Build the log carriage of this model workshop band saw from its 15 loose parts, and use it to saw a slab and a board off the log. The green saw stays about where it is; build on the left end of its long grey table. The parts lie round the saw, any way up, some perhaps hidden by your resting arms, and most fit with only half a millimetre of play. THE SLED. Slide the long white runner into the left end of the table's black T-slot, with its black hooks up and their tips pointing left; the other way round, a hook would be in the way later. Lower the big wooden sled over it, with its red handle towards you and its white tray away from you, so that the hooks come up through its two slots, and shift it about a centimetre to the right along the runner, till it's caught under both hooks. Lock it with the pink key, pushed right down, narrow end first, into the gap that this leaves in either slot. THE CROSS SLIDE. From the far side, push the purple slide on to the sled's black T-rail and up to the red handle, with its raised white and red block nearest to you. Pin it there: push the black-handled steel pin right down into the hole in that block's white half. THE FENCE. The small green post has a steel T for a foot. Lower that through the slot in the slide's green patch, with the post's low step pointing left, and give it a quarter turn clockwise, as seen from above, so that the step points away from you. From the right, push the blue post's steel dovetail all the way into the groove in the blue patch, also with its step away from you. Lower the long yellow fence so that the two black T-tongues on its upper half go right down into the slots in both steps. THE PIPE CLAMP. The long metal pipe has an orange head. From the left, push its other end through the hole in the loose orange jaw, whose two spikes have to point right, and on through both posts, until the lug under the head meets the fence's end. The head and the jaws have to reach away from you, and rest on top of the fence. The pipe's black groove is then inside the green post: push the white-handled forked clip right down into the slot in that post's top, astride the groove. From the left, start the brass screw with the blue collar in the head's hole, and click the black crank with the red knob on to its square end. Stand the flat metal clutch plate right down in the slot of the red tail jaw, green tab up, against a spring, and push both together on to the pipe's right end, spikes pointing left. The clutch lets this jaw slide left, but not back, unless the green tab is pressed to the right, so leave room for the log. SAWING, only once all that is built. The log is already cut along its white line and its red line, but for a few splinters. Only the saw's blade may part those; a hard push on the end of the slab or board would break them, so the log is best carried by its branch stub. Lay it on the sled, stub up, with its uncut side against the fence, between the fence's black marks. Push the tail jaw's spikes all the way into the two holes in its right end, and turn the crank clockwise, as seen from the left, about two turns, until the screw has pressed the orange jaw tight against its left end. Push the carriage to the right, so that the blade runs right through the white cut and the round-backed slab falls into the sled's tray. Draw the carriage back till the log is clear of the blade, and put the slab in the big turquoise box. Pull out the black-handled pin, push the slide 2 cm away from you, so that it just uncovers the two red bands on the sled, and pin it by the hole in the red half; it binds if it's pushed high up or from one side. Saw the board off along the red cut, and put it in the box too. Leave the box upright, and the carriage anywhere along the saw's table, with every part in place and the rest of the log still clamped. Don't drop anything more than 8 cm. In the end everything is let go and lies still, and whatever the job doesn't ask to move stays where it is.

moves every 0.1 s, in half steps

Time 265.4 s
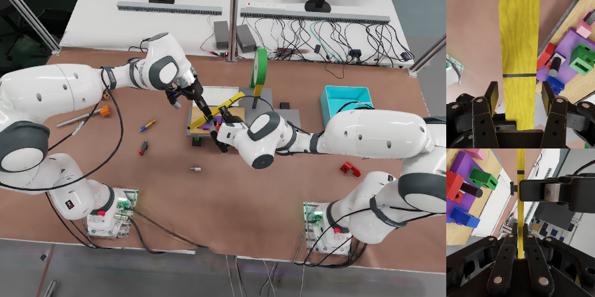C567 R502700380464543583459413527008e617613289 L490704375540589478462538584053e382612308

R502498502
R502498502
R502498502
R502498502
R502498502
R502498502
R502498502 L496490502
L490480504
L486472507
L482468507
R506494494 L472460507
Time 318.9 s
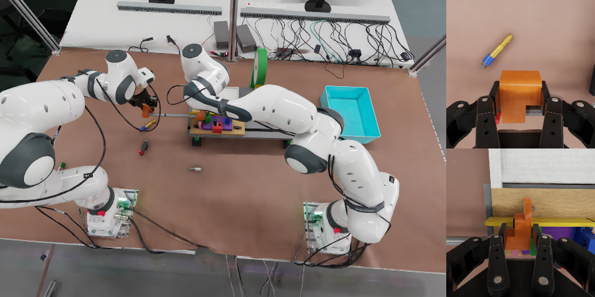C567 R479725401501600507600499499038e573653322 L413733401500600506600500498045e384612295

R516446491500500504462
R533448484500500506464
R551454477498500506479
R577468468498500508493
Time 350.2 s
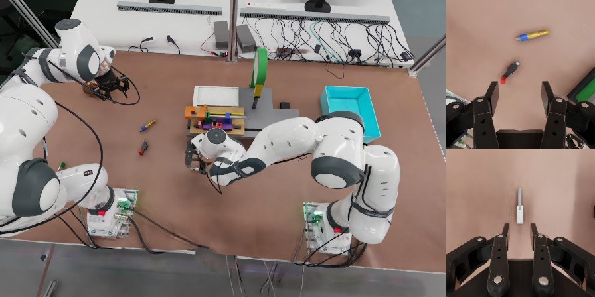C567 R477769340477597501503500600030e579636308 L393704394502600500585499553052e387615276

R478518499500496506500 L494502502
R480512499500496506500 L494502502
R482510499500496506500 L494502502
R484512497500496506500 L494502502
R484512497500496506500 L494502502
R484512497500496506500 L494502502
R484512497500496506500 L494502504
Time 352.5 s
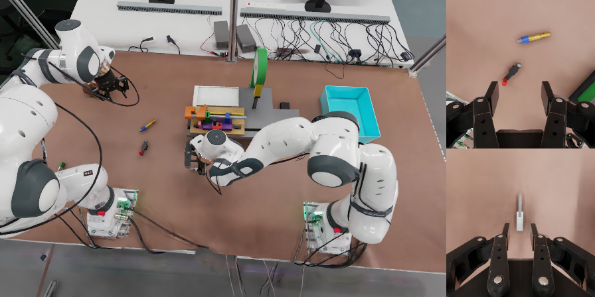C567 R474772340474597501501499600030e578638309 L392704394501600500585499552052e387615276

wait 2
R498504498
R498506498
R498510500
R496512500
R496514500
R496514500
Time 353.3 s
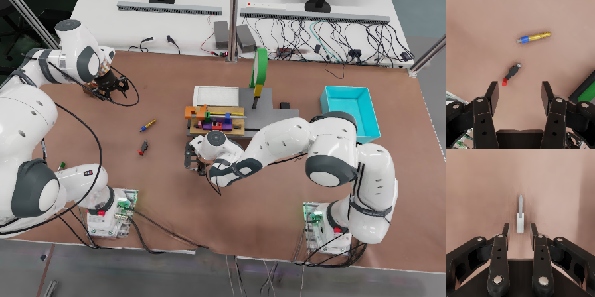C567 R474773340474597501501499600030e577640310 L392704394501600500585499552052e387615276

R494518500
R494520500
R494518500
R492518500
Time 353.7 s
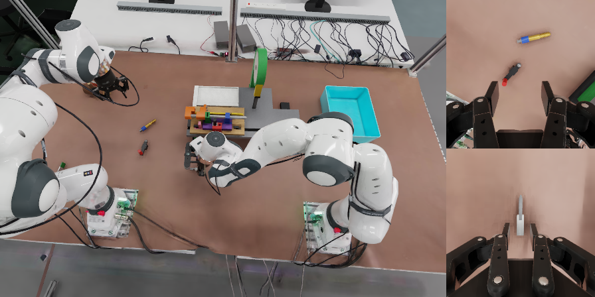C567 R473776340474597501501500600030e576641310 L392704394501600500585499552052e387615276

R492518500
R494514500
R494512500
R496510498
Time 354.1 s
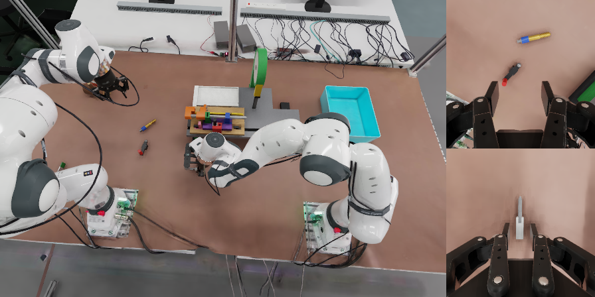C567 R473778340474597501501500600030e575643311 L392704394501600500585499553052e387615276

R496506498
R498504498
hold
hold
hold
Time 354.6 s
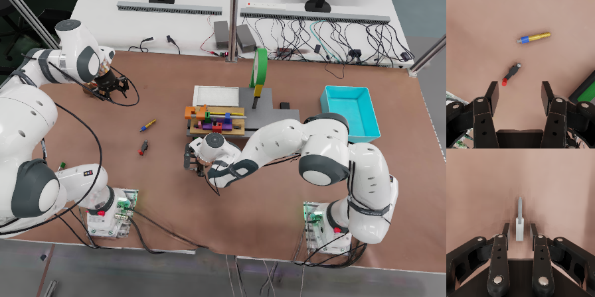C567 R472779340474597500501500600030e574644311 L392704394501600500585499553052e387615276

R500500498502500498470
R500500498500500498470
R500500498500502498472
R500500498500502498486
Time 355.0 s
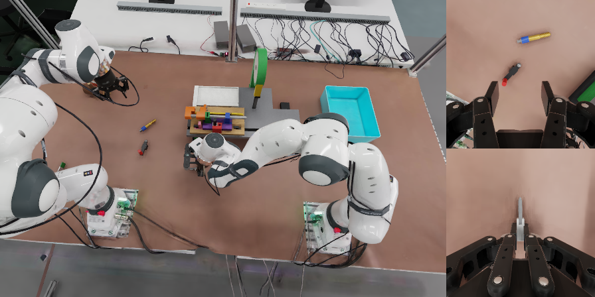C567 R472779340474597501501500600010e574644311 L392704394501600500585499553052e387615276

R500500498500502498490
R500500498500502498490
R500500498500502498490
hold
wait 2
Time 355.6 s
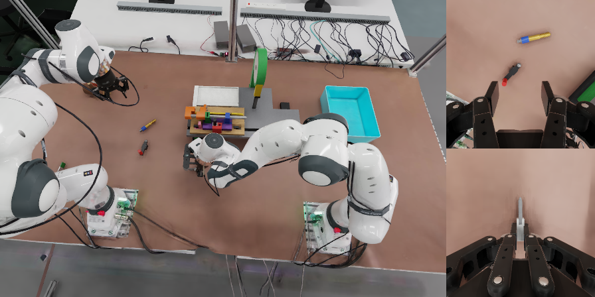C567 R472779340474597501501500600010e574644311 L392704394501600500585499553052e387615276

R504500502
R504500502
R504500502
R504500502
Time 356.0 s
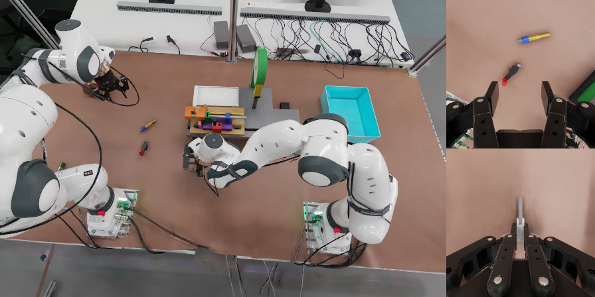C567 R472779340474597501502500600010e574644311 L392704394501600500585499553052e387615276

R504500502
R504500500
R504500500
R504500500
R504500500
R504500500
R504500500
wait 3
R504486498
R504470498
R504450500502496500490
R502432504506494500490
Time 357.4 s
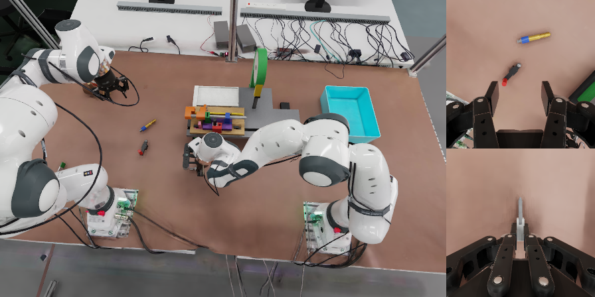C567 R472777340476597501501499600010e575643310 L392704394501600500585499553052e387615276

R502422510516484499490
R507420514522478497490
R511414519534466492490
R515410523539458488490
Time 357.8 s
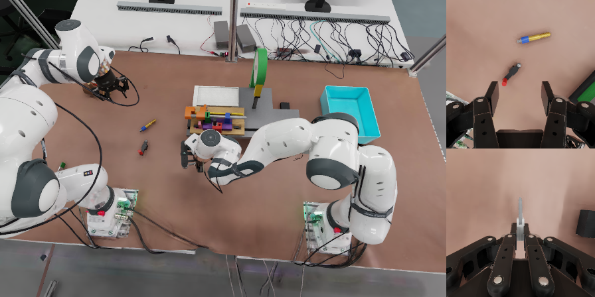C567 R472767345478597511487486598010e578638307 L392704394501600500585499553052e387615276

R518402531547452484490
R518396537551446481490
R520394545553444477490
R520396547553442473490
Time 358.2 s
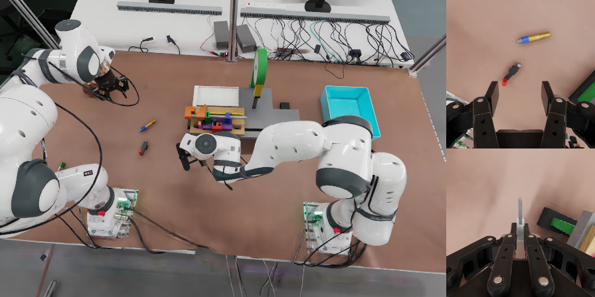C567 R474753353483593532461464585010e581632300 L392704394501600500585499553052e387615276

R521400551552444467490
R519402553552444463490
R515404553554448459490
R509404556554450457490
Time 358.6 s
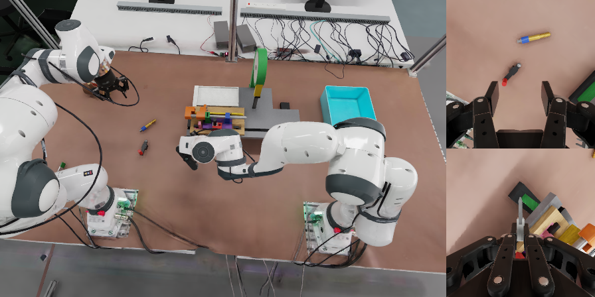C567 R479739363490583555434453558010e584628296 L392704394501600500585499553052e387615276

R507406556554452455490
R505408554554454451490
R507410556553460447490
R507412556553464445490
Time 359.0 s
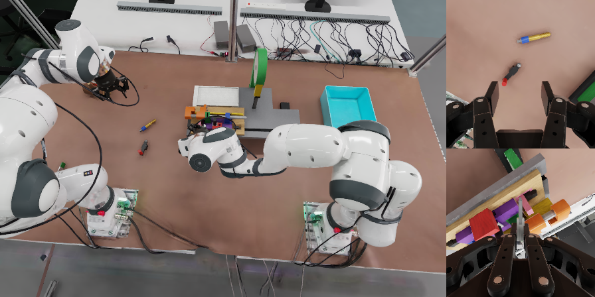C567 R482725375495564577414459529010e585627293 L392704394501600500585499553052e387615276

R505418554551468443490
R503424554549472443490
R500438550543476446490
R498452546538482450490
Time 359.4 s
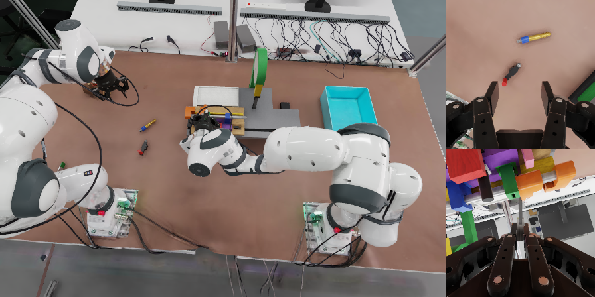C567 R485712385500541591403478510010e584627291 L392704394501600500585499553052e387615276

R494474538530486456490
R490490535524488461490
R487510525518490469490
R485524517513492473490
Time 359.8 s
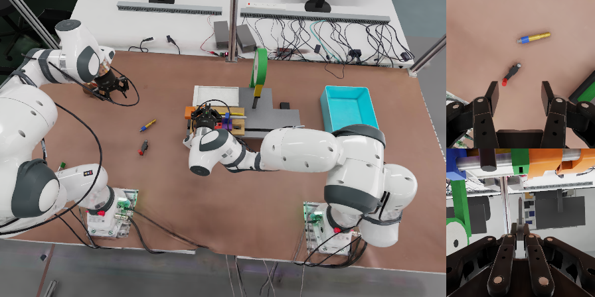C567 R487708392502528596400493504010e582629291 L392704394501600500585499553052e387615276

R482540505507494480490
R482550497503496486490
R480548493500496490490
R480542491500496492490
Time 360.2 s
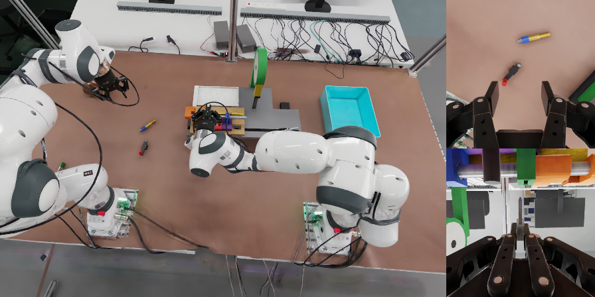C567 R487713393503525597400498504010e579632291 L392704394501600500585499553052e387615276

R482528491500496494490
R482520491
R484514491
R484512491
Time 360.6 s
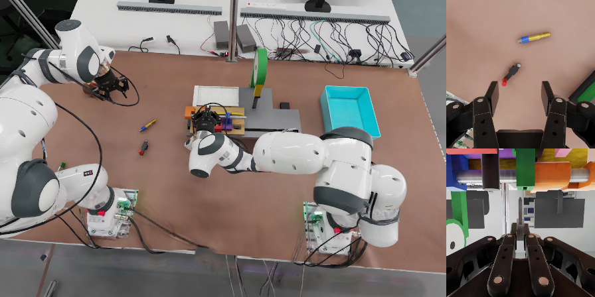C567 R487714393503525597400499504010e577633291 L392704394501600500585499553052e387615276

R486514491
R485514489
R485516489
R485516489
R485516489
R485516489
R485516489
R486514491
R490510495
R494506500
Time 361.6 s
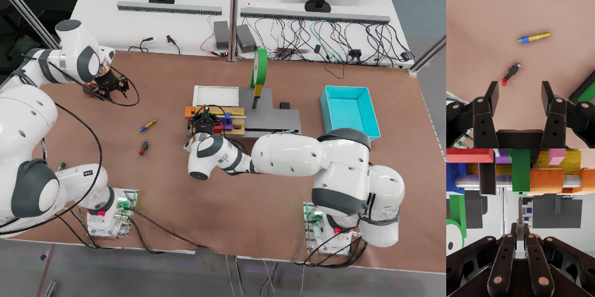C567 R485716392502525597400500502010e576633291 L392704394501600500585499553052e387615276

R498504502
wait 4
R498504502496500500490
R498508502
R498508502
R498508502
R498508502
R498508502
